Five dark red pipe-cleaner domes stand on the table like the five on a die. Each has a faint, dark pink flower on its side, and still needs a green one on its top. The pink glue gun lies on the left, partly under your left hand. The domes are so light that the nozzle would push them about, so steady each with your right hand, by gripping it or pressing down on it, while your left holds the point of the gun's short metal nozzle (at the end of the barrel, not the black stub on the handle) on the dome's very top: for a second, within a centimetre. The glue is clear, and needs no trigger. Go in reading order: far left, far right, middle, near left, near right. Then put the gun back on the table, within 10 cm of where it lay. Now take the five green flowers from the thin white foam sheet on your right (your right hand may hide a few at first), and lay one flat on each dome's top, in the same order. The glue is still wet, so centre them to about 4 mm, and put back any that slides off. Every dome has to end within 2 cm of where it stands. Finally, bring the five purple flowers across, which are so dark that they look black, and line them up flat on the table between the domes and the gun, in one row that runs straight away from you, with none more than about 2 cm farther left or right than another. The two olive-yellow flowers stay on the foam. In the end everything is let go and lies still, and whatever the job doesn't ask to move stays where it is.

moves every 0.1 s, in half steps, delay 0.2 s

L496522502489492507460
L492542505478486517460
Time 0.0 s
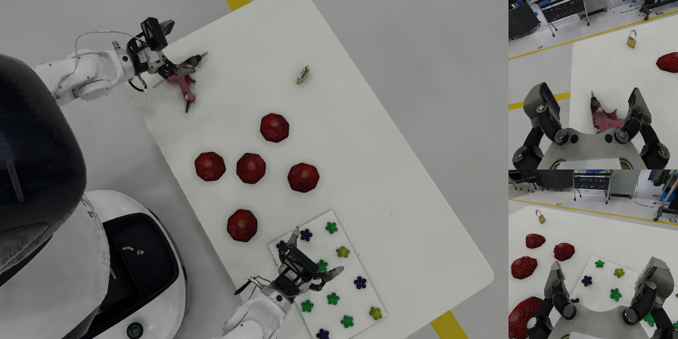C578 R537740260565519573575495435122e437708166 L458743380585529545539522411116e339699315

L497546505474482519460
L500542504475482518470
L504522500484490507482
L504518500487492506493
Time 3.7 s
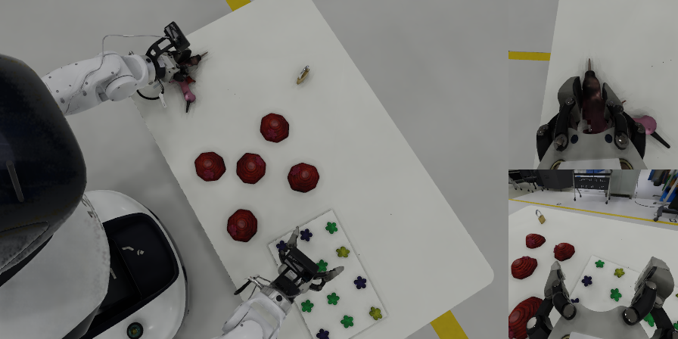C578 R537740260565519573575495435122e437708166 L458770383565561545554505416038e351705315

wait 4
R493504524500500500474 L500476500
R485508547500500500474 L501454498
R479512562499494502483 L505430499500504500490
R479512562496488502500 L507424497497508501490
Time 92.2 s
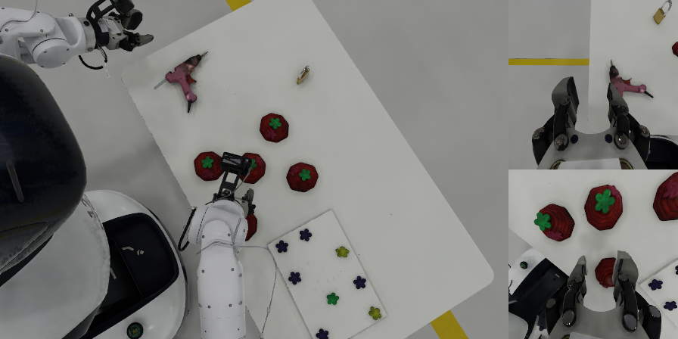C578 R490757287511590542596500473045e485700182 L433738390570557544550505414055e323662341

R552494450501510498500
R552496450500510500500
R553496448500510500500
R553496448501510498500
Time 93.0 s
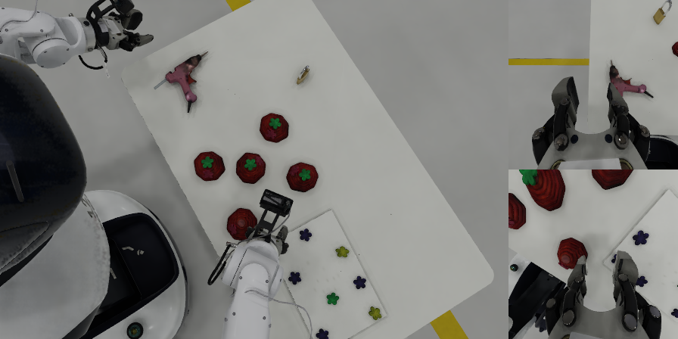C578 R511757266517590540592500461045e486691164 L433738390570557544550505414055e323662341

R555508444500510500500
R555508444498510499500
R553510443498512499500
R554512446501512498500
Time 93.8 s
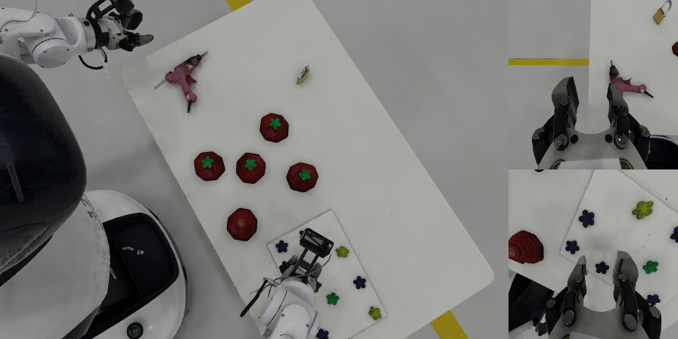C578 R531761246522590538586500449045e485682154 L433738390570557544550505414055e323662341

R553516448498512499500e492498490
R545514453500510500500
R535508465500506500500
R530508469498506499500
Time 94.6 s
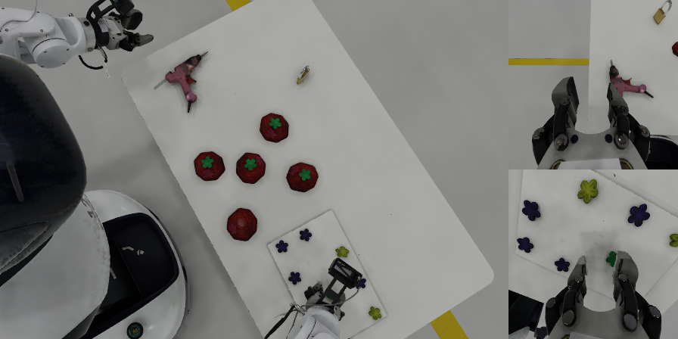C578 R545767231525590535581500441045e484681152 L433738390570557544550505414055e323662341

R514502485
R514500488
R514500488
R516498489
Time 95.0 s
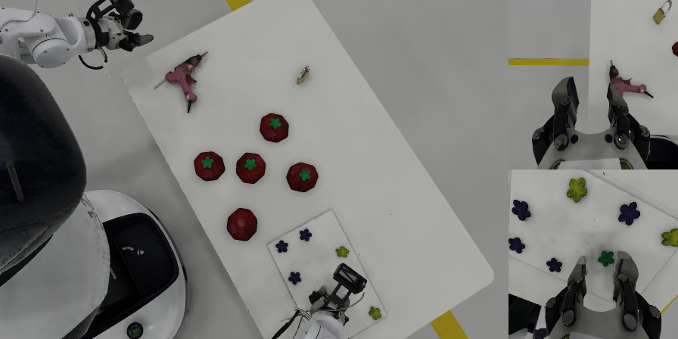C578 R547768229525590535581500441045e484680152 L433738390570557544550505414055e323662341

R512496491
R509496496
R507496497
R505496499
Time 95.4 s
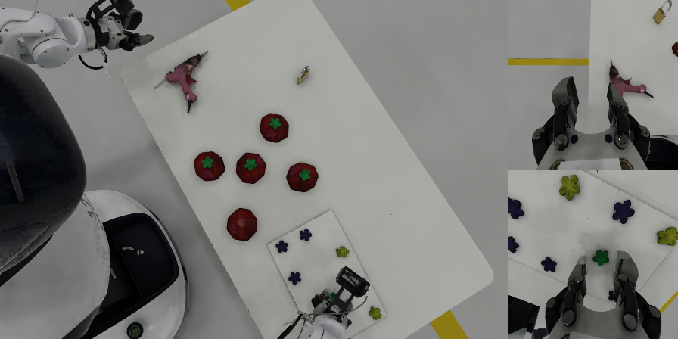C578 R548768227526590535581500441045e484680152 L433738390570557544550505414055e323662341

R505496499
R505496499
R504496500
R503496499
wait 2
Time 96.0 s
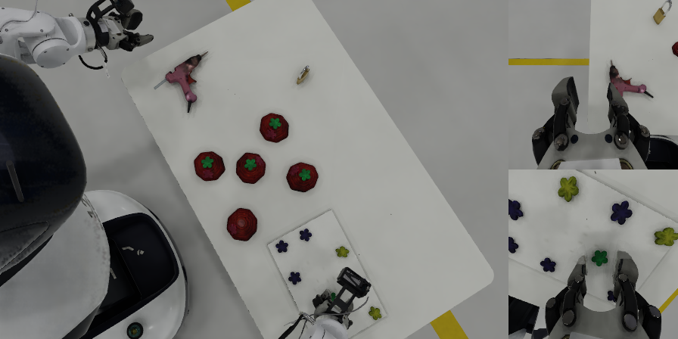C578 R549768227526590535580500441045e484680152 L433738390570557544550505414055e323662341

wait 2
R499506502
R499514502500502500500
R497518501
R496514500
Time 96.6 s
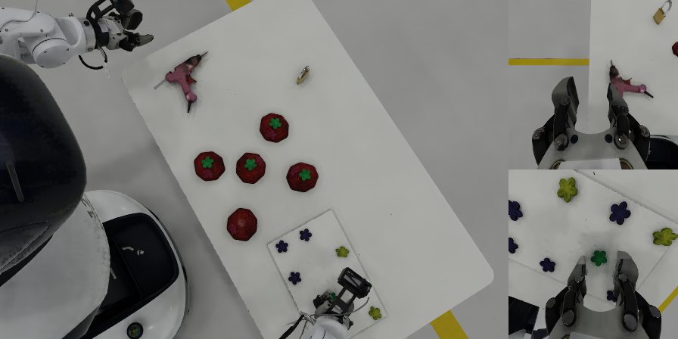C578 R549768227527590535580500440045e484680152 L433738390570557544550505414055e323662341

R497516498
R497518501
R496514500499500502473
R497506501499500502473
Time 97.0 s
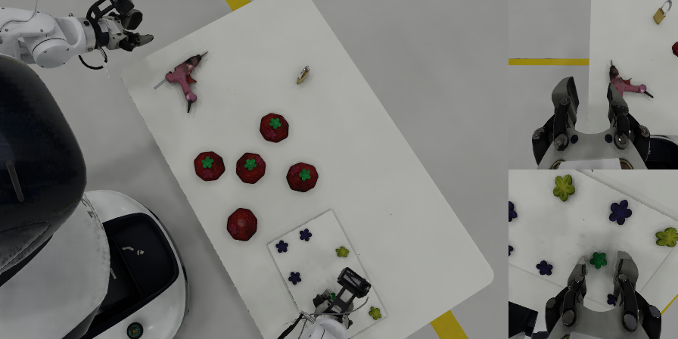C578 R549771227527590535580500440041e484681153 L433738390570557544550505414055e323662341

R499502502500500500482
R496504502500500500490
R497504501500500500490
R495504501499498502490
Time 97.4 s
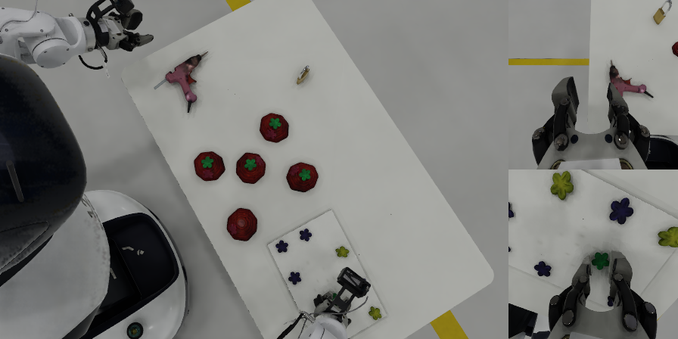C578 R549771227527590534580499439028e484682153 L433738390570557544550505414055e323662341

R497502501
hold
hold
hold
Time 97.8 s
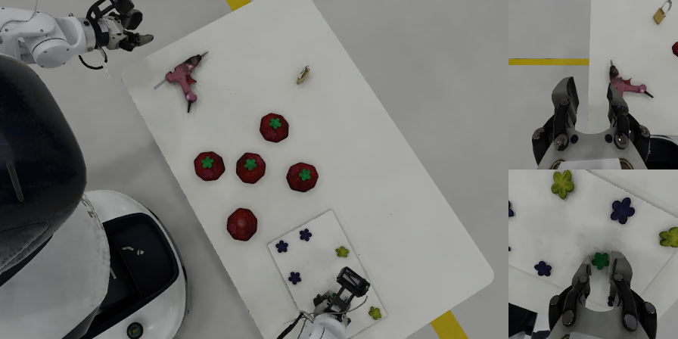C578 R549771227526590534580500440028e484682153 L433738390570557544550505414055e323662341

R498488499
R498474499
R483468516
R466468533501498498490
R451472543503494499490
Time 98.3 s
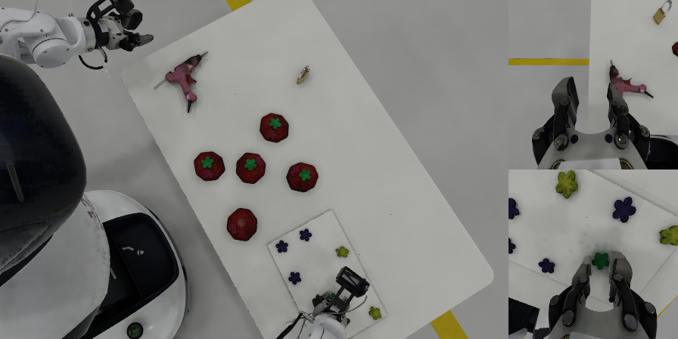C578 R546768229526590534580500440028e484681152 L433738390570557544550505414055e323662341

R451472538501492498490
R451474538500492500490
R450474540500494500490
R450474540500494500490
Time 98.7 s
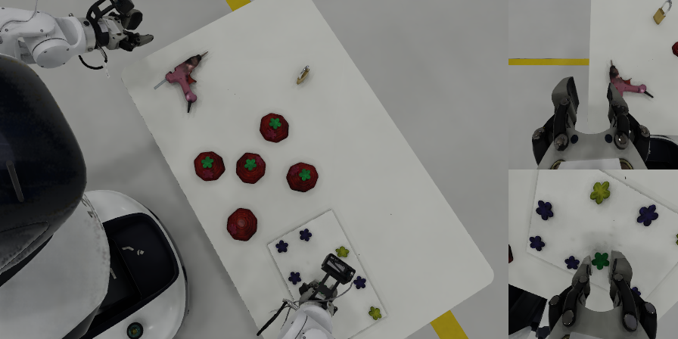C578 R537763237524590536582500443028e483680151 L433738390570557544550505414055e323662341

R448476543502492501490
R450478544503492499490
R450480544501494498490
R448486543500494500490
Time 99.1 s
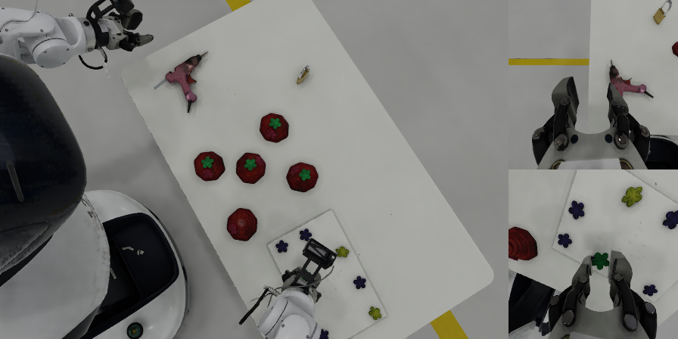C578 R527759244523590537585500447028e483681152 L433738390570557544550505414055e323662341

R447488545500494500490
R447494545501494498490
R446496547503492499490
R446500542502494501490
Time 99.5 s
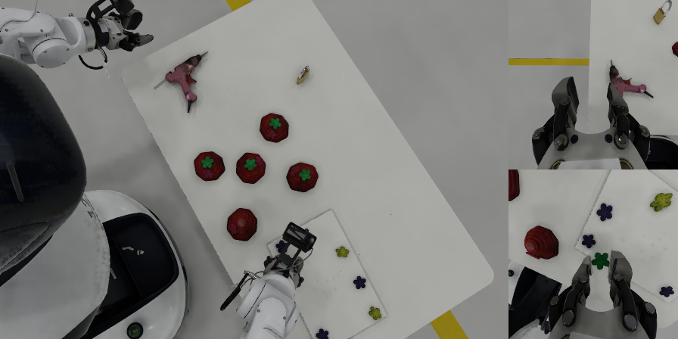C578 R516758253522590537586499450028e483685155 L433738390570557544550505414055e323662341

R450500544500494500490e486536527
R447500545500494500490e487536529
R446502542502494501490
R450502540502494501490
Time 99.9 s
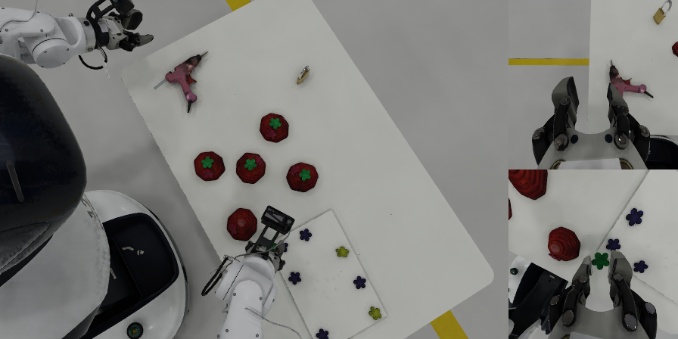C578 R504758263520590538589499454028e481692161 L433738390570557544550505414055e323662341

R458502535500496500490
R469500528500496500490
R475500522
R482500517
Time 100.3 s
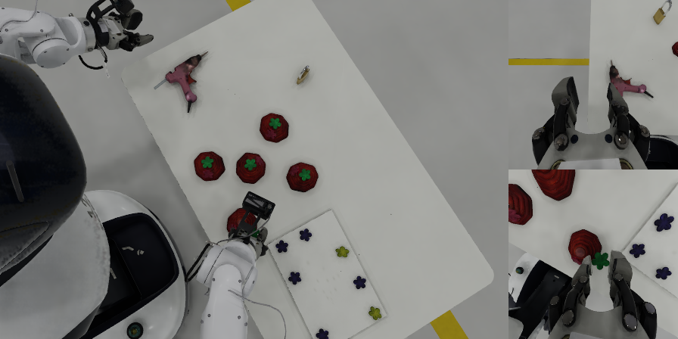C578 R496759269519590539590500457028e480696166 L433738390570557544550505414055e323662341

R483502513
R488502512501498498490
R490502508
R493502507
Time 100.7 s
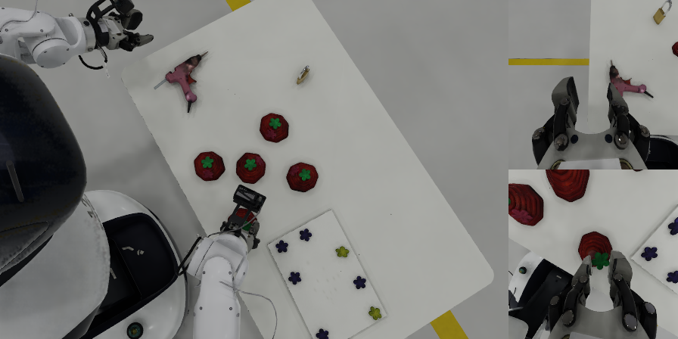C578 R492760272519590539591500458028e479699169 L433738390570557544550505414055e323662341

R492504509
R492506509
R494504506
hold
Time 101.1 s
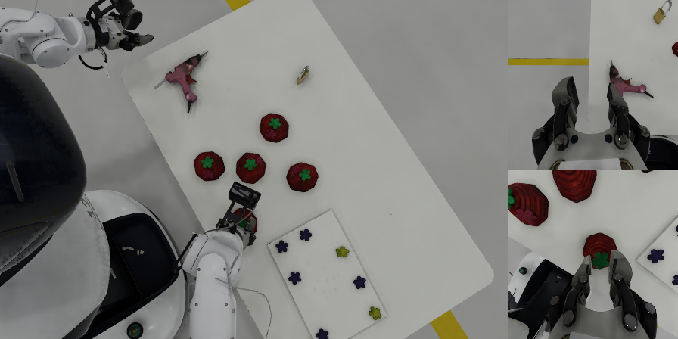C578 R490761274518590540591500458028e478700170 L433738390570557544550505414055e323662341

hold
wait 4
R503504499
R503508499
R501508498
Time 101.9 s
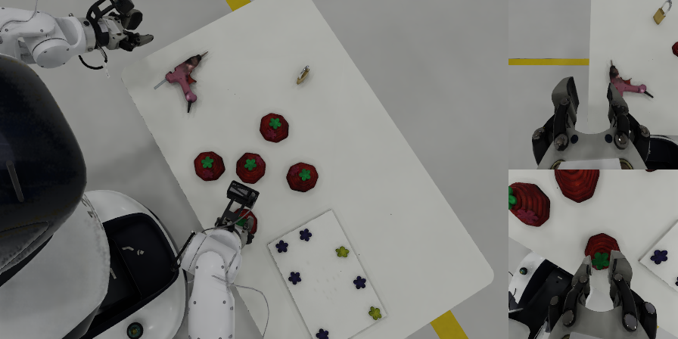C578 R490761274519590539591499458028e478700170 L433738390570557544550505414055e323662341

R498504499
R497502501499500502514
R497500501499500502511
R499500502502500501508
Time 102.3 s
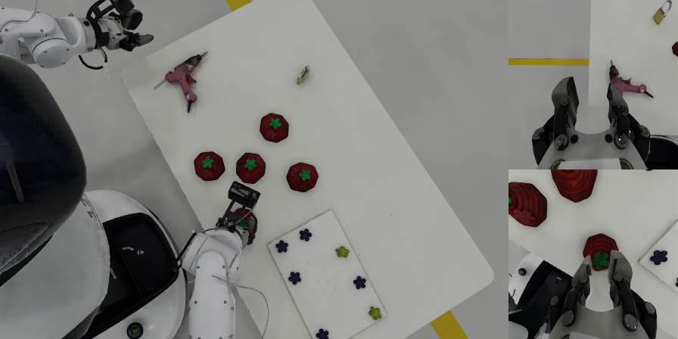C578 R490762274519590539591500457034e478700170 L433738390570557544550505414055e323662341

hold
hold
hold
hold
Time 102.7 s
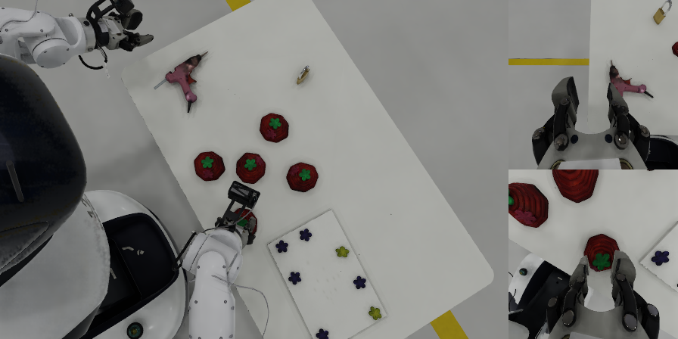C578 R490762274518590539591500458038e478700170 L433738390570557544550505414055e323662341

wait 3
R500484500
R500470500
R522474483
R543484463500498500500
R554490451498498499507
R551490454501498498507
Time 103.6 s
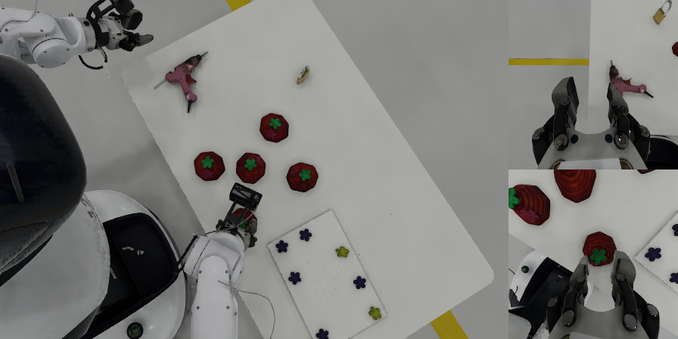C578 R495758268517590539591501459040e480696165 L433738390570557544550505414055e323662341

R551492454501498498505
R552492452
R552498452498498499500
R551506451
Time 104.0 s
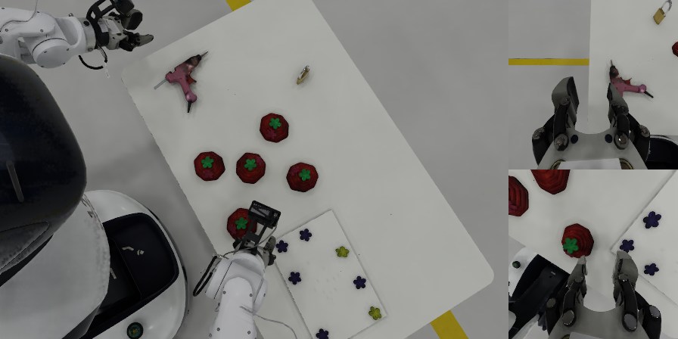C578 R504756260517590540592500460045e481689158 L433738390570557544550505414055e323662341

R551516451500498500500
R550526453
R547532454498500499500
R538530460
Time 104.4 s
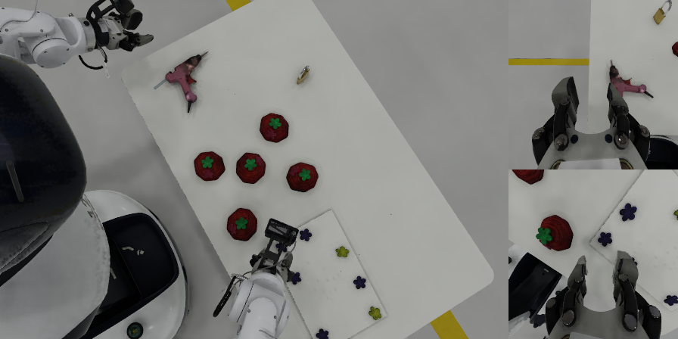C578 R514759251516590541593501463045e482683153 L433738390570557544550505414055e323662341

R528522470498500499500
R523518477
R520516479499498502500
R519514481
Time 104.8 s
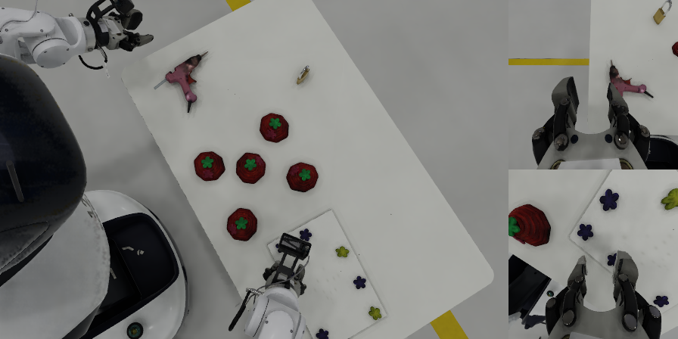C578 R520763245516590541593500463045e482681151 L433738390570557544550505414055e323662341

R518512485
R513508489
R511506490
R511508490
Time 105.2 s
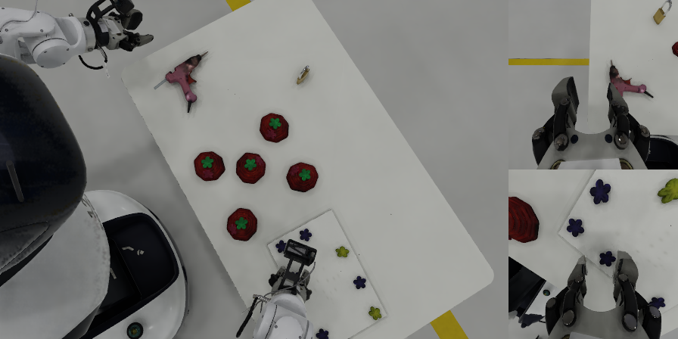C578 R522766242515590540593500464045e482680150 L433738390570557544550505414055e323662341

R512508488
R512508488
R507506493e493508500
R504504498e493508500
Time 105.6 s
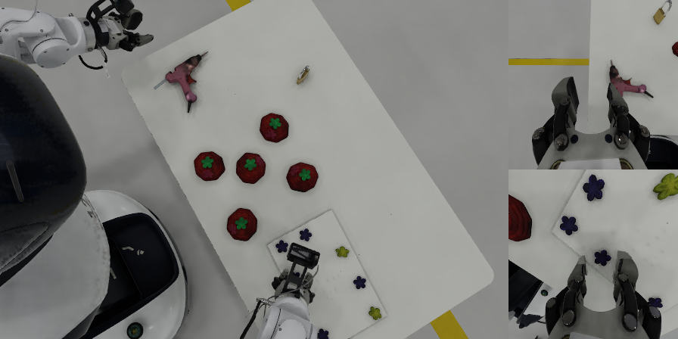C578 R525767240515590540593500464045e482680150 L433738390570557544550505414055e323662341

hold
hold
hold
hold
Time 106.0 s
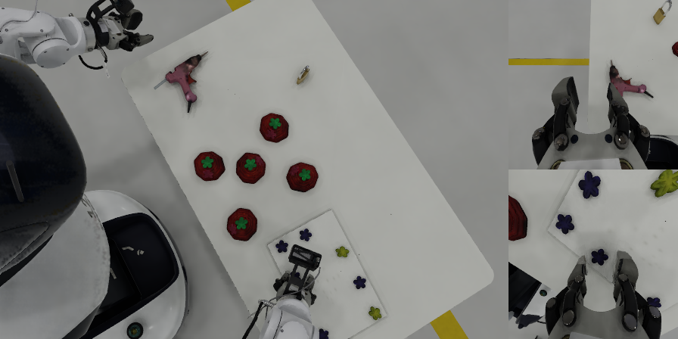C578 R525768240515590540593500464045e481681150 L433738390570557544550505414055e323662341

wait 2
R500506500
R500512500
R497516501
R497512501
R497512501
R497514501
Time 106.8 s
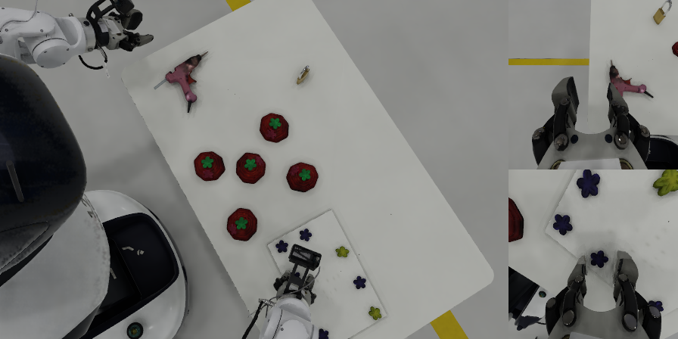C578 R525770240515590540593500464045e481682151 L433738390570557544550505414055e323662341

R497510501500500500473
R498504499500500500473
R498502499500500500482
R498502499500500500490
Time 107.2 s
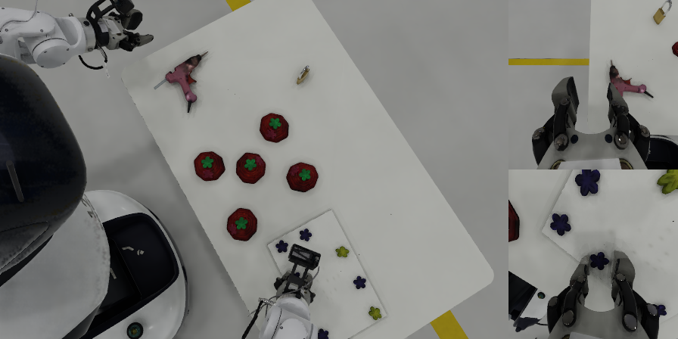C578 R525771240516590540593500464029e481683151 L433738390570557544550505414055e323662341

R497502498500500500490
R497502498500500500490
hold
hold
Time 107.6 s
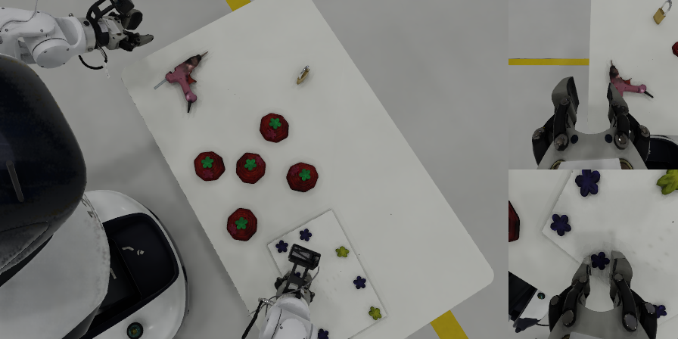C578 R525771240516590541593500464029e481682151 L433738390570557544550505414055e323662341

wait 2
R498488499
R498474499
R486466522501498498490
R473464544501496498490
R460466558503492499490
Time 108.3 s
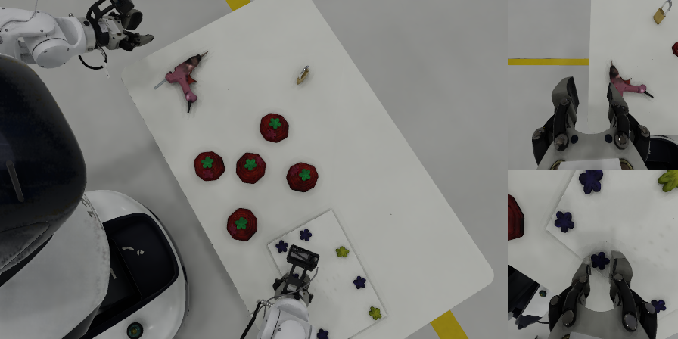C578 R523768240516591539593499464029e481682151 L433738390570557544550505414055e323662341

R460466558503492499490
R461468556503494499490
R462468559503494499490
R460472558503492499490
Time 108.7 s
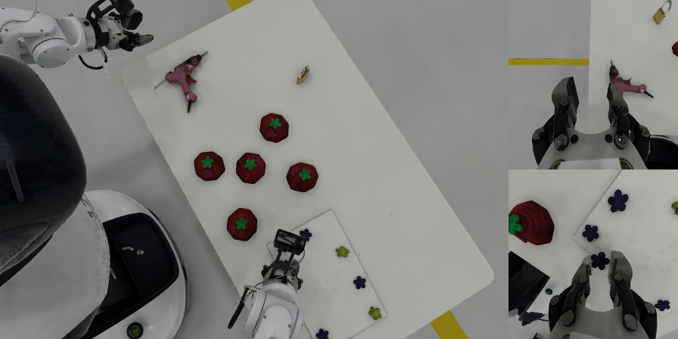C578 R515762250514591540595500468029e482685154 L433738390570557544550505414055e323662341

R460474558503492499490
R458478557503494499490
R457480558503494499490
R456484560502494501490
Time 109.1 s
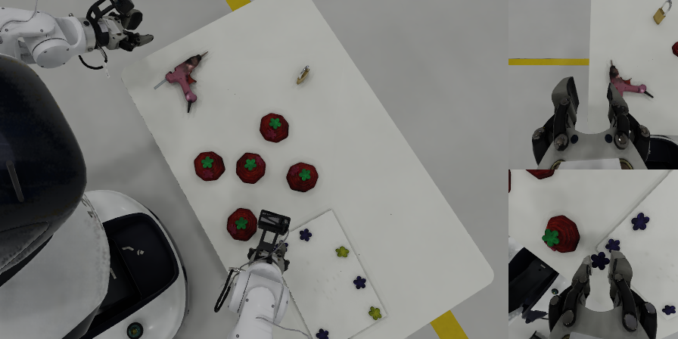C578 R505758262512590541596499473029e482691160 L433738390570557544550505414055e323662341

R457486558502494501490
R457490558503492499490
R457494558503492499490e491534546
R458496557502494501490e491532549
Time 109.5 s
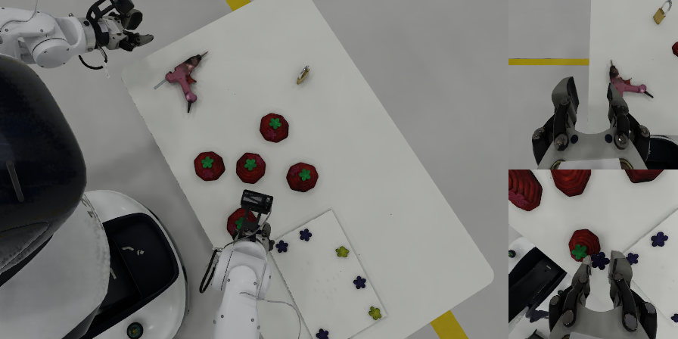C578 R497757271510590542597500477029e482696168 L433738390570557544550505414055e323662341

R458496557502494501490
R458496557501494498490
R457496556501494498490
R457498556502494501490
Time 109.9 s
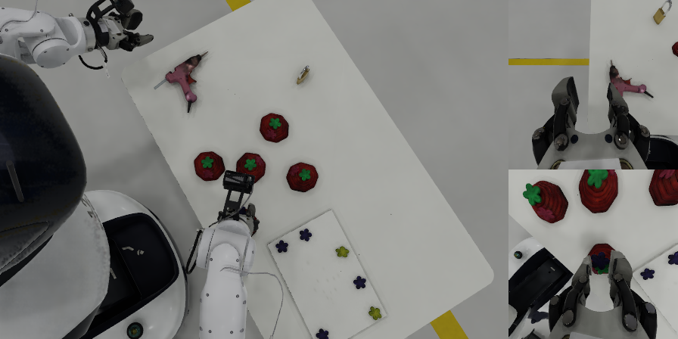C578 R486756284508590542598500482029e480702179 L433738390570557544550505414055e323662341

R459498555502494501490
R459498555500494500490
R459496555500494500490e505506557
R459496555501494498490e506502555
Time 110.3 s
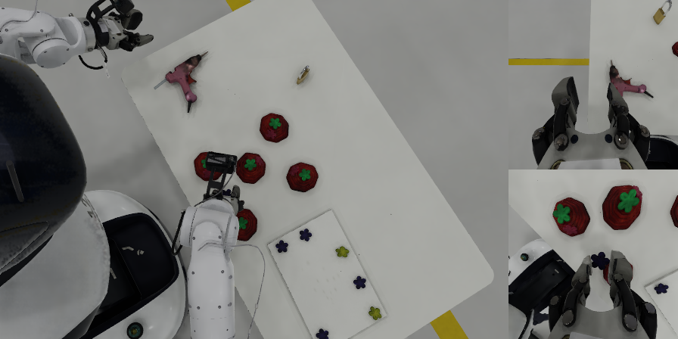C578 R478756293506590543599500486029e479705188 L433738390570557544550505414055e323662341

R459498555501494498490
R457498556500494500490
R459498555500494500490
R459498555501494498490
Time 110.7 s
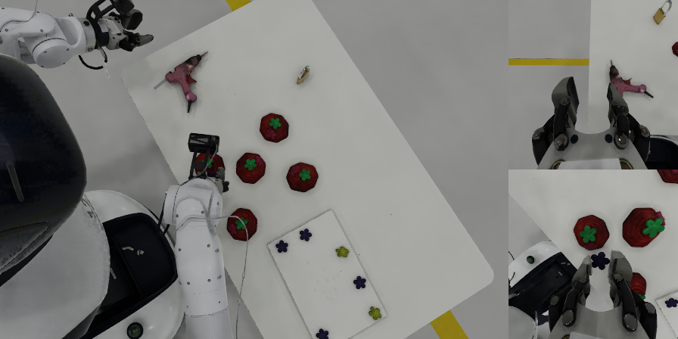C578 R469756304504590543600500491029e478707199 L433738390570557544550505414055e323662341

R459498555500494500490
R459500555500494500490e497492559
R461500556501494498490e498488557
R461506553501494498490
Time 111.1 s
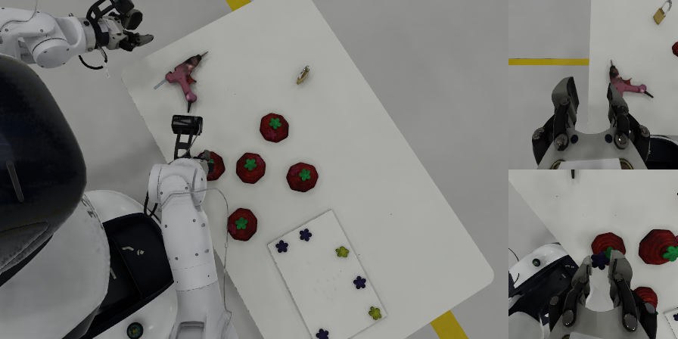C578 R460756315502590543600501495029e474707211 L433738390570557544550505414055e323662341

R459512552500494500490
R467526546500494500490
R475534537500494500490
R486528522
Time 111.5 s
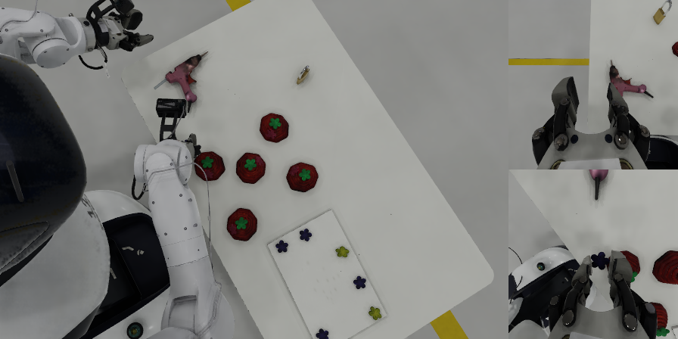C578 R451759325500590544600500500029e472706221 L433738390570557544550505414055e323662341

R490526513
R494526510
R495526509
R495520509
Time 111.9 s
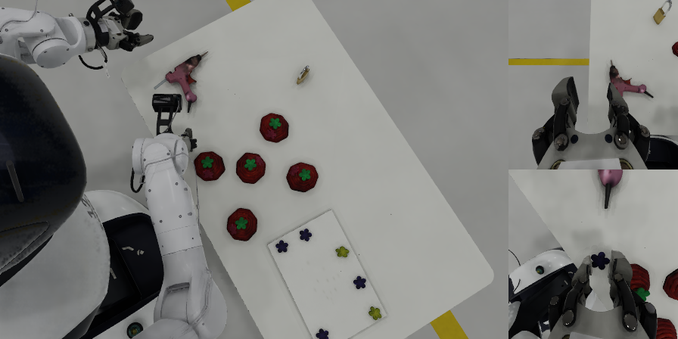C578 R449766328499590543600500501029e468706224 L433738390570557544550505414055e323662341

R496514507
R498512503
R500512504
R500512504
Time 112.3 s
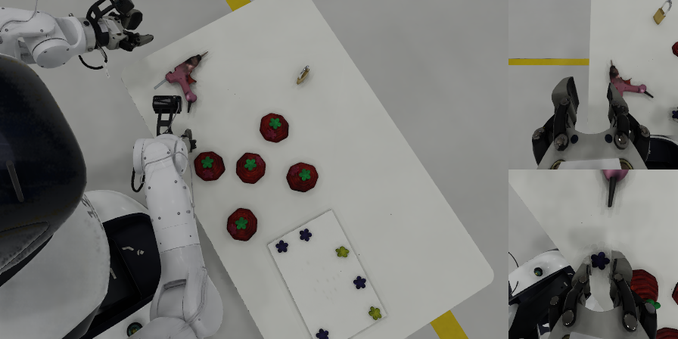C578 R448769329499590543600500501029e467706225 L433738390570557544550505414055e323662341

R500508504
R500506504
R500502504501498498514
R500500504501498498511
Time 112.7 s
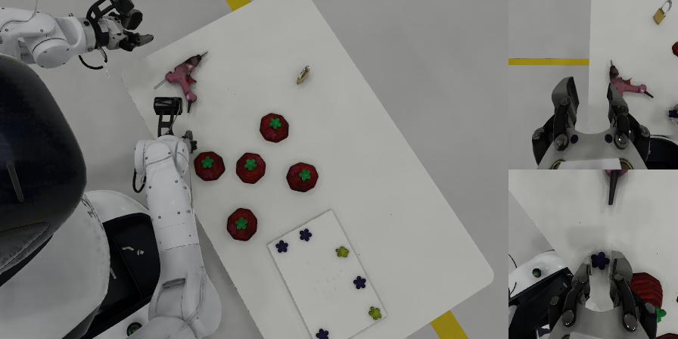C578 R448772329499590543600500501029e466707225 L433738390570557544550505414055e323662341

R500498504502500501508
R500496504
R500496504
R502496504
